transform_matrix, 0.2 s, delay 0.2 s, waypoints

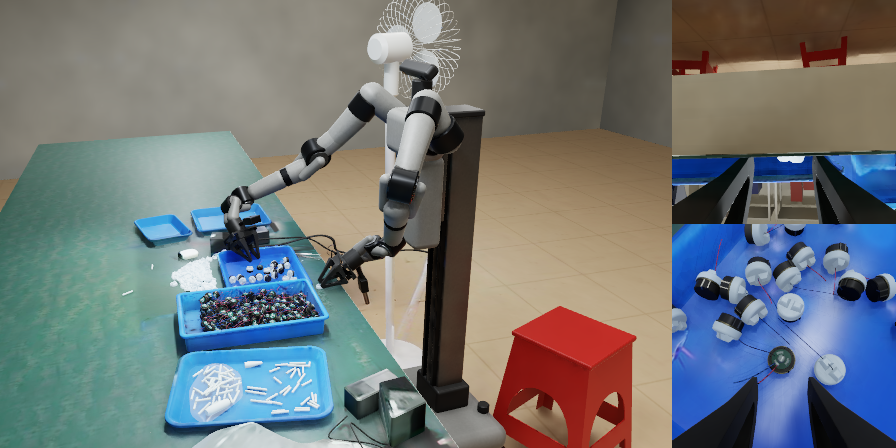R 471 -163 37, -33 60 -73, 88 47 -1, 31. L 311 46 16, 82 -9 -57, 13 99 3, 37. Camera 890 1690 836, -33 -88 -34, -94 35 0
right matrix: -0.338 0.882 -0.328 0.471 0.642 0.471 0.604 -0.163 0.688 -0.006 -0.726 0.037; gripper: 0.031
left matrix: -0.564 0.132 0.815 0.311 0.098 0.991 -0.092 0.046 -0.820 0.028 -0.572 0.016; gripper: 0.037

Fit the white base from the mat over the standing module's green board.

right matrix: -0.348 0.878 -0.330 0.471 0.634 0.479 0.607 -0.163 0.690 0.002 -0.724 0.037; gripper: 0.032
left matrix: -0.717 0.267 0.644 0.312 0.230 0.963 -0.143 0.051 -0.659 0.045 -0.751 0.018
